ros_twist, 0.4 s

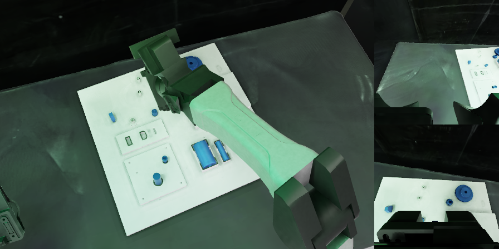R 535 -85 79, 64 5 -77, 13 -99 4, 9. L 340 254 222, 76 1 -66, 1 -100 0, 73. Camera 157 -8 767, 40 -13 -91, -31 -95 0

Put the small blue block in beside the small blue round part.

right_twist: {linear: {x: -0.067, y: 0.119, z: -0.007}, angular: {x: -0.02, y: 0.07, z: -0.01}}
right_gripper: {position: 0.000}
left_twist: {linear: {x: 0.000, y: 0.000, z: 0.000}, angular: {x: 0.00, y: 0.00, z: 0.00}}
left_gripper: {position: 0.073}
